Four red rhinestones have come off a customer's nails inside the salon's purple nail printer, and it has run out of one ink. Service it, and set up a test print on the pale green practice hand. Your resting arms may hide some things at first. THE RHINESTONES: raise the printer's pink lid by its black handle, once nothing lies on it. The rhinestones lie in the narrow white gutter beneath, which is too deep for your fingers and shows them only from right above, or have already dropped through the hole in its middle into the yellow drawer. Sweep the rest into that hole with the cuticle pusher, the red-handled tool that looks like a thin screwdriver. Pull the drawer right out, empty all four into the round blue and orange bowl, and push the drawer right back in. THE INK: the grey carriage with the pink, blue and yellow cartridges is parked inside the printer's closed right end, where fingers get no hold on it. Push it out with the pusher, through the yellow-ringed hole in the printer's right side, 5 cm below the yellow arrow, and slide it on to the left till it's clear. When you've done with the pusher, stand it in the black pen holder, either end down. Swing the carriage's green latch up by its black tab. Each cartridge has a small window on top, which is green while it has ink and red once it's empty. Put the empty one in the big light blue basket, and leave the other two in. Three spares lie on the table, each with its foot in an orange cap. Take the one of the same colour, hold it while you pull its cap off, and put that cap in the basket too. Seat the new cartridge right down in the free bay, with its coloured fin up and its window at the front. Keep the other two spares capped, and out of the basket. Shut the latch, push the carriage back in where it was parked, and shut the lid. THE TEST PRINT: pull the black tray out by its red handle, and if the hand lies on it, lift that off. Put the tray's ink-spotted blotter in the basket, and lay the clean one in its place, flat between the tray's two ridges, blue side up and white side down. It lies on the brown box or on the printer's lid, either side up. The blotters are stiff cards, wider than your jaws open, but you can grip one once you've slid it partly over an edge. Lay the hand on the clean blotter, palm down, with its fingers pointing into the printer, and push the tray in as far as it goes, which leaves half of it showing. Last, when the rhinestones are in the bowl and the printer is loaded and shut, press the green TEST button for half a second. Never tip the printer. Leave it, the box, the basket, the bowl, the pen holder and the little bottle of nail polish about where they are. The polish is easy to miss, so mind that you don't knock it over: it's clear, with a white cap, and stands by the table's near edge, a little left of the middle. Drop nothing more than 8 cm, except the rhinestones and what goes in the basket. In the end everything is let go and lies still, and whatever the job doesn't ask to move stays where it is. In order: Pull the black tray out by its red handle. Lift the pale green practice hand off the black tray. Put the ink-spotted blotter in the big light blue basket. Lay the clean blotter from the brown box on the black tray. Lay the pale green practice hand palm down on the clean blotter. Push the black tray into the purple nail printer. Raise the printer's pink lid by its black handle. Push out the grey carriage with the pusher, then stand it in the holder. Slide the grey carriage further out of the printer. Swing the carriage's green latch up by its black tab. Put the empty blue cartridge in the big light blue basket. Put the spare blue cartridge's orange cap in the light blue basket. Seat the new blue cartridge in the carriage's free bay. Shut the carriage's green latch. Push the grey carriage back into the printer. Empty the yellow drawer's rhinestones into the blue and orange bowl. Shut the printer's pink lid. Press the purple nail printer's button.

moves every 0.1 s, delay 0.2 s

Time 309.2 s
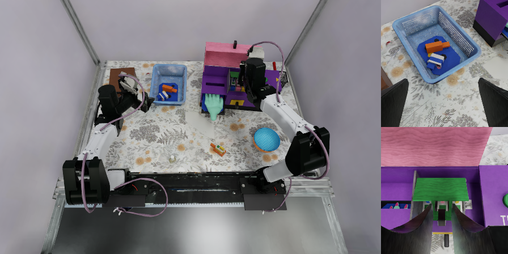C562 R566676416510534593599495491021 L455676394550522584585503448092

R500492504503500501500
R500492504503500501500
R500494504503501501500
R500495503
R500495503
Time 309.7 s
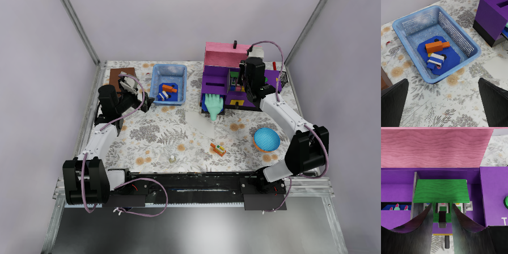C562 R566676417510534593600495491021 L455676394550522584585503448092

R500495503
R500495503
R500496503
R500496503
R500496502
R500498502
R500498501
R500498501
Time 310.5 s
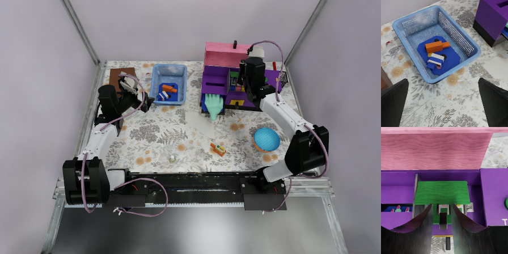C562 R566675418510533594600496491021 L455676394550522584585503448092

R501498501
R501498501
R501498501
R500498501
R500498501
R501498501
R501499501
R501509501
R500520501
R500530500
R501540496
R501540495
R501534495
R502529496
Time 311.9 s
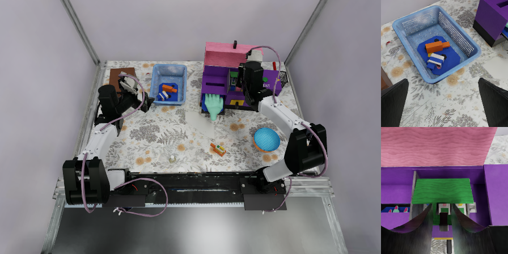C562 R566681418510532594600497491021 L455676394550522584585503448092

R502531496
R502532495
R502532495497501498500
R502528495496501498500
R502528493495500498500
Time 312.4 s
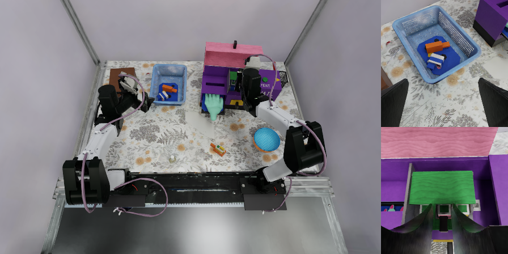C562 R566687418510528595600499490021 L455676394550522584585503448092

R502516489493500497500
R502505484493500497500
R501492479492500497500
R501479475492500497500
R495484465498500497500
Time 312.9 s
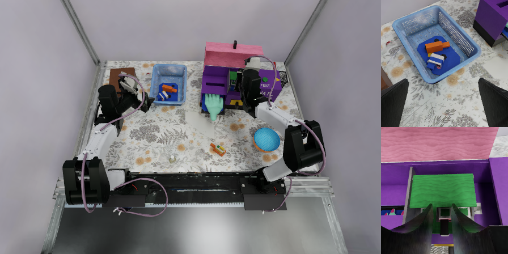C562 R566686419510527596600499490021 L455676394550522584585503448092

R491493457503500498500
R493507461503501498500
R490523468508502497500
R487526479516504497500
R478528486518510497500
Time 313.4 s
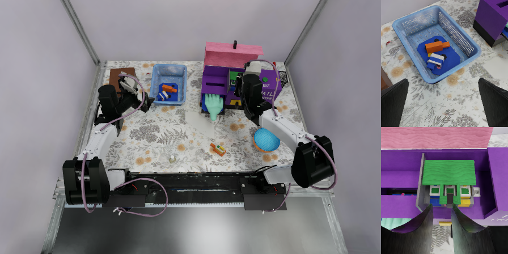C562 R563681408508526596600498493021 L455676394550522584585503448092

R474519493518517497500
R476503505514525499500
R483499507509530500500
R489491510505534502500
R489490510504535504500
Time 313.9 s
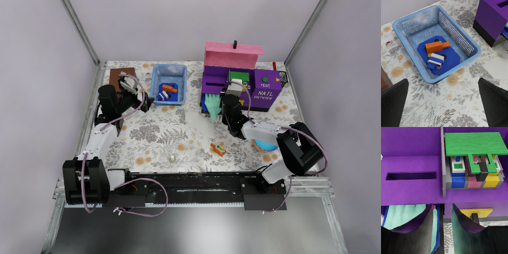C562 R550694404518513598598494483021 L455676394550522584585503448092

R493503510498534501500
R497517509494531498500
R505522502492523494500
R513522500492515492500
R518519498493509491500
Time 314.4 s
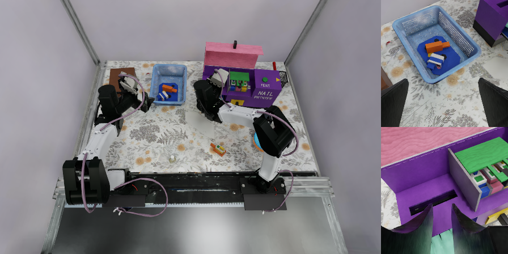C562 R540689414549511587587507450021 L455676394550522584585503448092

R516512503495506493500
R513508504496505494500
R512506505496504494500
R510506504496503494500
R509506504496502494500
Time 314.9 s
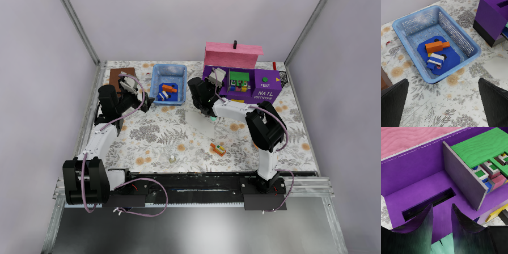C562 R541694416556512582582503443021 L455676394550522584585503448092

R509507505496502495500
R508506506497502495500
R507505507497501496500
R505506505497501496500
R504505502496500496500
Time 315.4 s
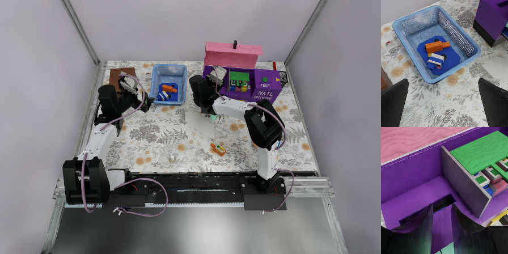C562 R543694419558512581581502442021 L455676394550522584585503448092

R503505500496500496500
R503505498496500496500
R503505498496500496500
R503505498496500496500
R503505498496500496500
R503506498496500495500
R504506498496500495500
R503506498496500496500
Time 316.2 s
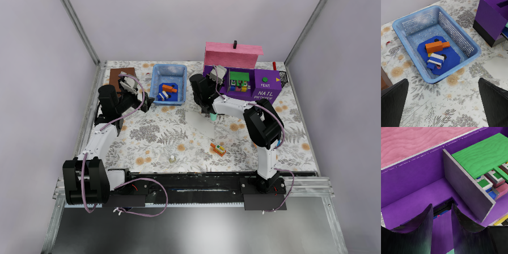C562 R543694420558511580581502441021 L455676394550522584585503448092

R503505498497500497500
R503505498497500497500
R503505498497500497500
R503505498497500497500
R511507497496501496500
R519508497496502496500
R526509497496503495500
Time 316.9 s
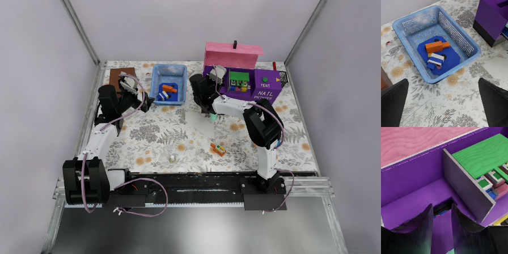C562 R544694420558511581581501441021 L455676394550522584585503448092

R531510495495503495500
R537507495494506494500
R541502496493508493500
R547498496492511492500
R556498495490514490500
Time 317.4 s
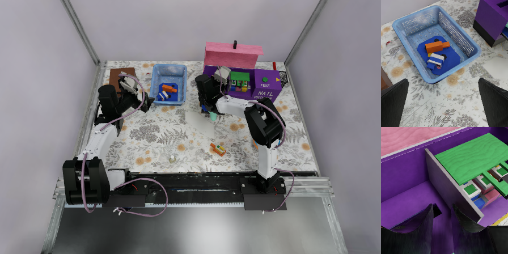C562 R552698421562512578578495438021 L455676394550522584585503448092

R560498494488516488500
R560496493488516488500
R558495493488517487500
R557497492488517486500
R545497490490514488500
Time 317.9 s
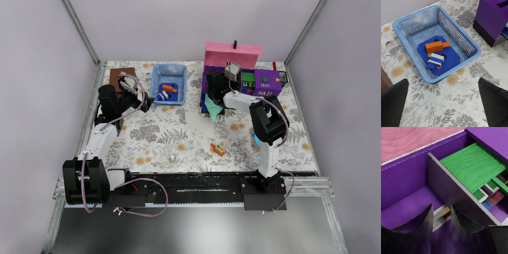C562 R568699423571514569570485430021 L455676394550522584585503448092

R538500488491511489500
R533500487492509491500
R532500487493507492500
R534501486495507493500
R534500486496506494500
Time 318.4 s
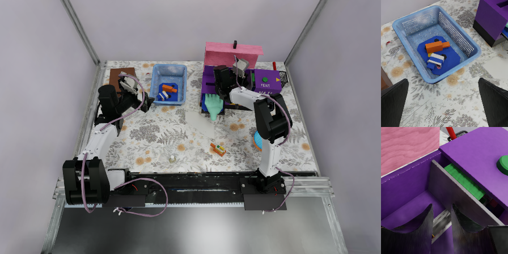C562 R579698424578514561563477426021 L455676394550522584585503448092

R531498486497505495500
R524494487498504496500
R518492489499503497500
R515491489498503497500
R512491489498504497500
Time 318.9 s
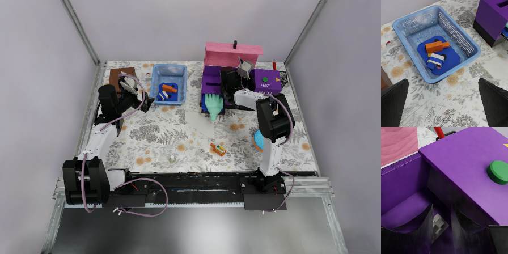C562 R586700423580512559560472425021 L455676394550522584585503448092

R509491489499504498500
R507491489499504498500
R504491490499504498500
R501491490499504498500
R501491490499504498500
R502491490499504497500
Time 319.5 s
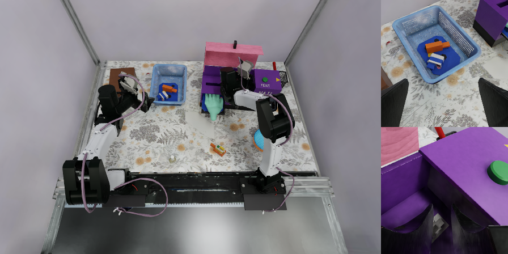C562 R586700423580513559560472425021 L455676394550522584585503448092

R504492490499504497500
R504492491500504497500
R504492491500504497500
R504492491500504497500
R504492491500504497500
R504492491500504497500
R504492491500504498500
R503492491500504498500
